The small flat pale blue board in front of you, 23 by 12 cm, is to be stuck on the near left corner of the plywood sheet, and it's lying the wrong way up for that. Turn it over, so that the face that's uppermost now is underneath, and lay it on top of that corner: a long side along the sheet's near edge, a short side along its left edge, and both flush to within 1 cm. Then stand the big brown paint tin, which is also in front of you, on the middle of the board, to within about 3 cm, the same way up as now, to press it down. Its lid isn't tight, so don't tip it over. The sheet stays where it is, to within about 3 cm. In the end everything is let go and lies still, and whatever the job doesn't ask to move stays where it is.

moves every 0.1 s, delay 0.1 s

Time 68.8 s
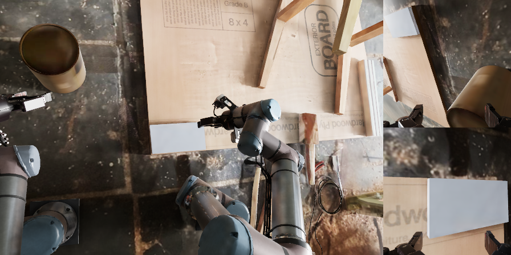C572 R586756295460591497409460494088 L444712305556568548419557514088

L491495496
L495498498
L498499500
hold
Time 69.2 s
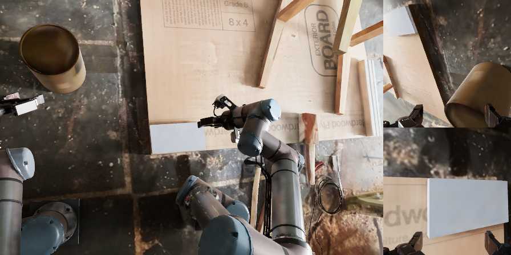C572 R586756295460591497409460494088 L441710304555566551418556515088

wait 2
R498498505
R492491520501499502500
R480481543502499503500
R463469569503499505500
R441459594504499508500
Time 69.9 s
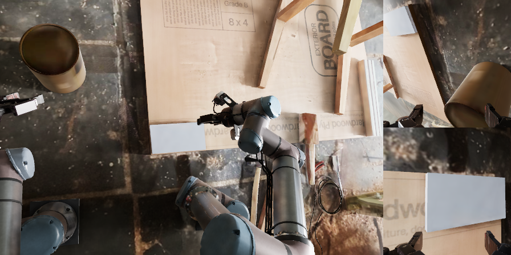C572 R584754299459591497409459493088 L440710304555566551418556516088

R447465580503499507500
R425461592503498509500
R398458599502497512500
R413466579502498510500
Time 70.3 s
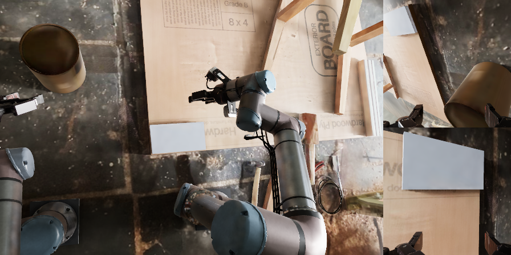C572 R570745320453588500412453490088 L440710304555566551418556515088

R384463584500497513500
R409474559500498509500
R380471561498496512500
R406479544498497509500
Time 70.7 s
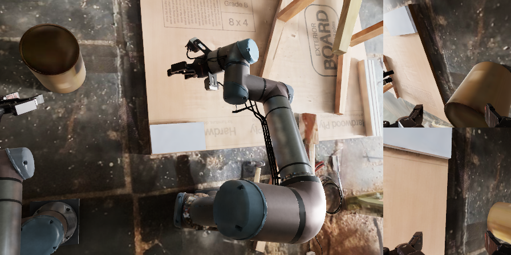C572 R547736340445584500417445488088 L440710304555566551418556515088

R375476544497495512500
R403482530497496509500
R375480527496495511500
R359480519494494512500
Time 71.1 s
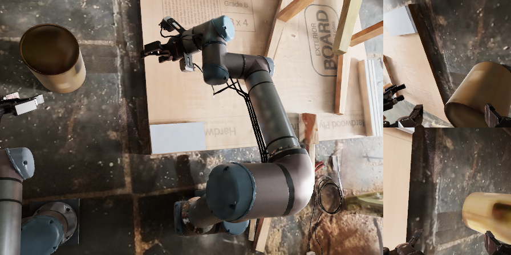C572 R521731351438578496423438486088 L440710304555566551418556515088

R383485512495495510500
R379486504494494510500
R390489497494494509500
R409492494495495507500
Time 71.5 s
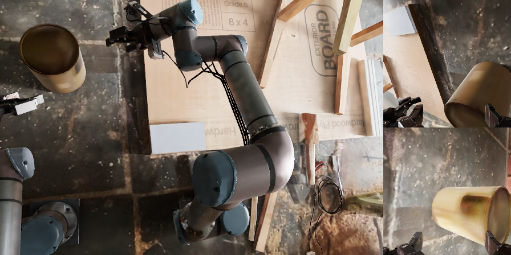C572 R491726355432572490429431486088 L440710304555566551418556515088

R435495495496496505500
R460498496497498503500
R479499498
R490500499
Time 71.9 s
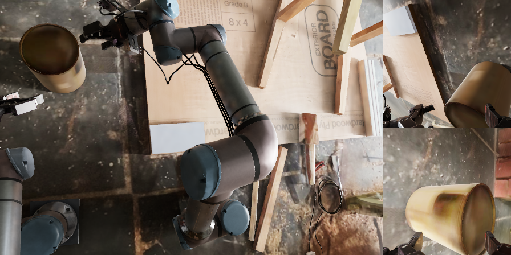C572 R473725354429569485433427485088 L440710304555566551418556515088

R495501499
R498501499
R499501499
R499501500
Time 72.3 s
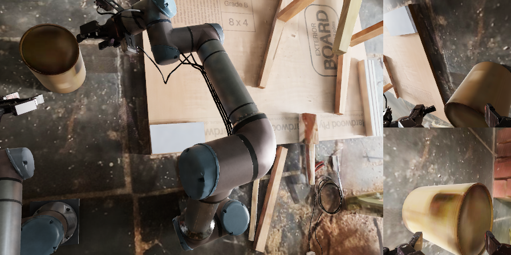C572 R472724353428568484433427486088 L440710304555566551418556515088

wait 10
R499501499 L498503505499500500500
R497502499 L497506510498500499500
R496503499 L496509515497500499500
R496503499 L496508515
R495504499 L495509517497500499500
R495504499 L495509518497500499500
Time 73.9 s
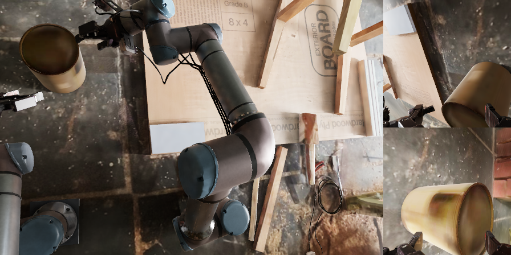C572 R471725353428568484433427486088 L440712306555567550419556514088

R494504498 L495510520497500499500
R495503499 L495509518497500499500
R494503499 L495510518497500499500
R494504499 L495510519497500499500
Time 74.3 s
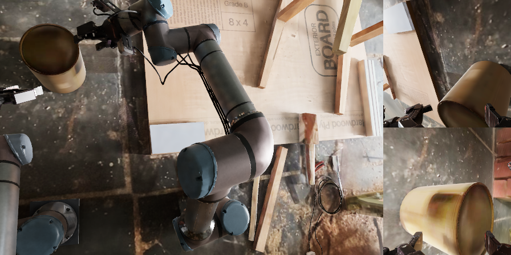C572 R469726353428568484433427486088 L439714311556568548419557513088

R494504499 L495511520496500499500
R495503499 L496509518497500500500
R495503499 L495510518497500500500
R495503499 L495510519496500500500
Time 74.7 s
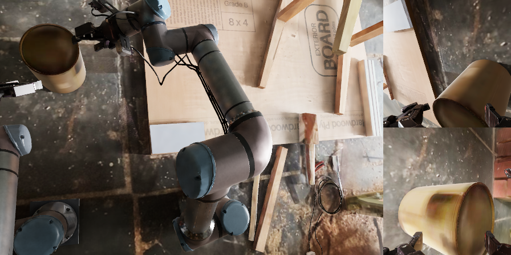C572 R468727353428568484433427486088 L438717315556569546420558511088

R494503499 L495511520496500499500
R495503499 L496510518497500499500
R495503499 L496510518497500499500
R494503499 L495510519497500499500
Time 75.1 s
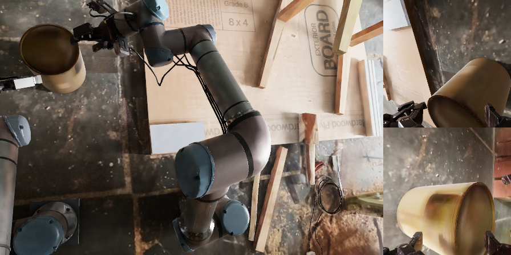C572 R467727352428568484433427486088 L436719319556570544420559509088

R494503499 L495511520496500499500
R495503499 L495510518497500499500
R495503499 L495510518496500499500
R495503499 L495511518496500499500
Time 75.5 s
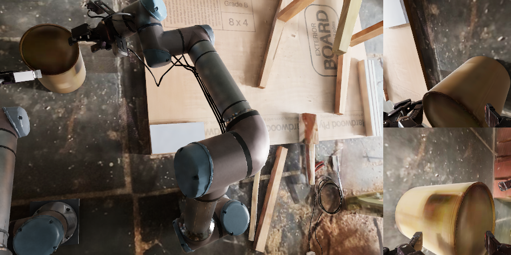C572 R465728352428568484433427486088 L435722324557571542420560508088

R494503499 L495511519496500499500
R495503499 L495510518497500499500
R494503500 L495510518497500499500
R494503500 L495510519497500499500
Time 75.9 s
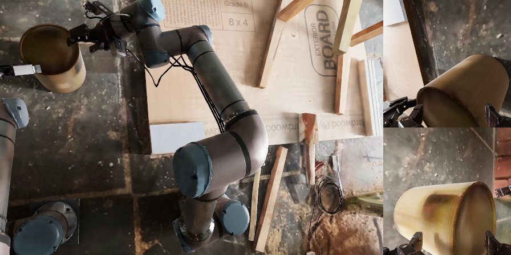C572 R464729351428568484433427486088 L434724328557572540421561506088

R494503499 L495511520497500499500
R495503499 L496510518497500500500
R495503499 L495510518497500500500
R495503499 L495511519496500500500
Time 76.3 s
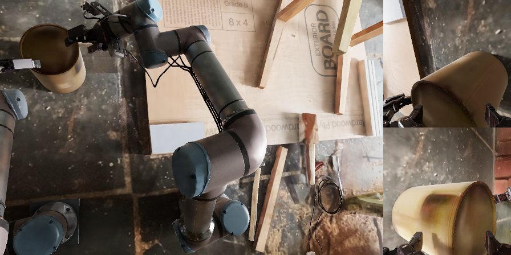C572 R463730351428568484433427486088 L433727333558572538421561504088

R494504499 L495512520496500499500
R495503499 L496510518496500499500
R494503500 L496511518497500499500
R494503500 L495511518497500499500
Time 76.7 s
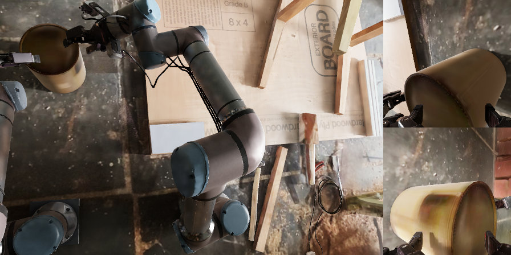C572 R461730351428568484433427486088 L432729337558573536421562502088

R494503500 L495511519497500499500
R495503499 L495510518497500499500
R492504499 L501509514
R490505498 L506508510
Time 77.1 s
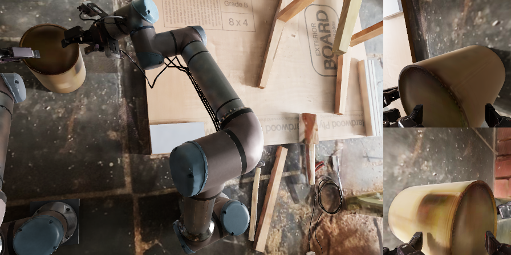C572 R460731351428568484433427486088 L431732341559574534422562501088

R490505498 L507507507
R491503498 L509504505
R492502498 L508503503
R493500497 L508501502
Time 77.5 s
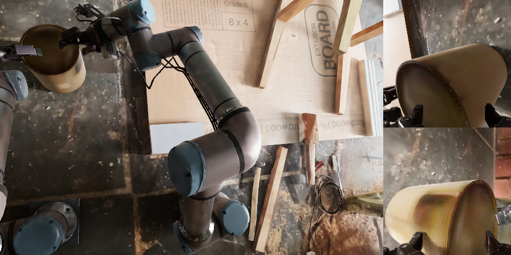C572 R458732350428568484433427486088 L432733343559574533422562500088

R493500497 L507501501
R494499498 L506501501
R495499498500499500500 L505500501
R495498498 L505500501
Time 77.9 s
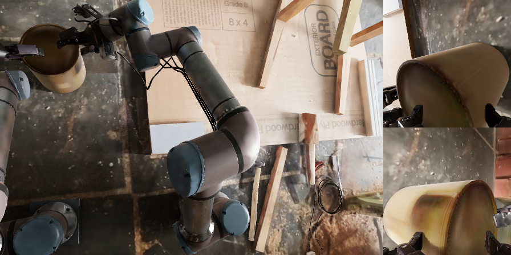C572 R456732350429568484433427486088 L433733344559574534422562500088

R495497497 L505499500
R495496497501499501500 L505498500
R495495497 L505496501
R495492497 L505494500
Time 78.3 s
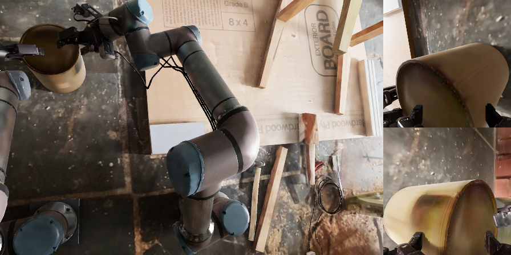C572 R456732350429569484433427487088 L433733344558574534421562500088

R495490497 L505491501
R495486497 L505487501
R495482497 L505484501
R495477497 L505480501
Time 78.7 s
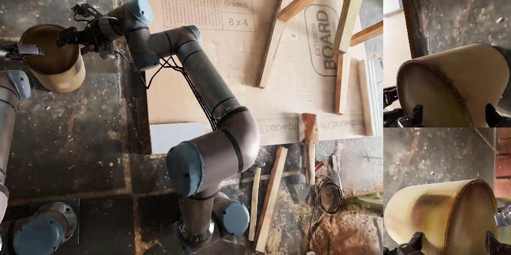C572 R456732350429569484433427486088 L433733343558574533421562499088

R495474497 L505477501
R495478497 L505481501
R495482497 L505485501
R495487497 L505490501
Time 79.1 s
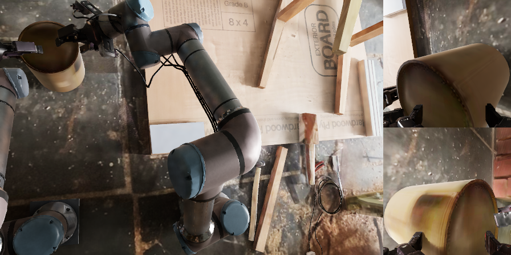C572 R456728350429569484433427486088 L433729343558574533421562499088

R495490497 L505493501
R496492497 L505495502
R496492497 L505495502
R496493497 L505496502
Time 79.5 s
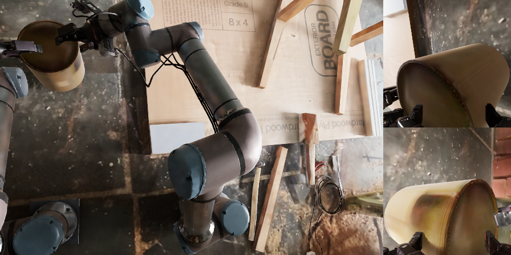C572 R456727350429569484433427486088 L433728343558574533421562499088

R496493497 L505496501
R495493497 L505496501
R495493497 L505496501
R495493497 L505496501
R495493497 L505496501
R495493497 L505496501
R495493497 L505496501
R496493497 L505496501
R501493494 L510496498
R506494491 L515496496
R511494488 L520497493
R516494487 L525497491
R518494487 L527497490
R519494487 L528497489
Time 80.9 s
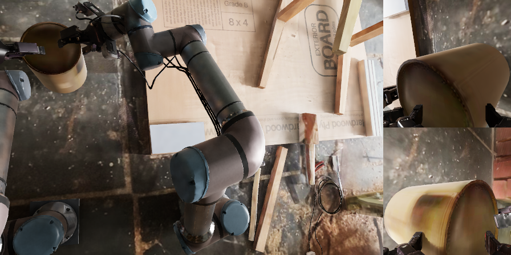C572 R459727348429569484433427486088 L436727342558574533421562499088

R519494487 L528497489501502499500
R517494488 L525497490
R517494488 L525497490
R517494488 L526497490
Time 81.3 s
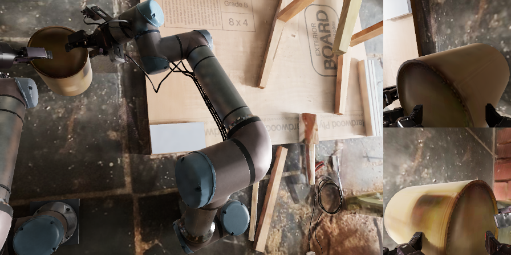C572 R464727346429569484433427486088 L441727340558574533421562500088

R518494487 L526497489
R518494487 L527497489
R519494487 L527497488
R519494486 L527497488
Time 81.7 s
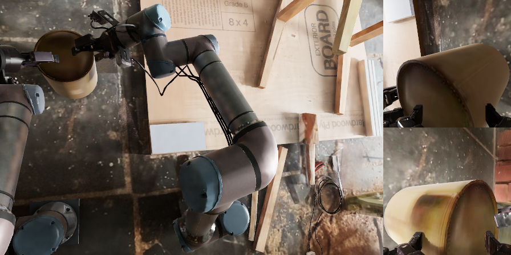C572 R469727343429569484433427486088 L446727337559574533422562500088

R519494486 L527497488
R517495488 L525497490
R517495488 L525497490
R517495488 L525497490
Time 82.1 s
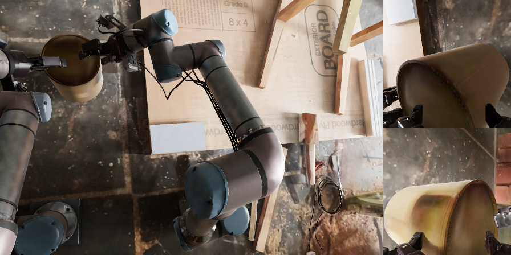C572 R474727340429569484433427486088 L451727334559574533422562500088

R517495487 L526497489
R518495487 L526497489
R519495487 L527496488
R519495487 L527496488
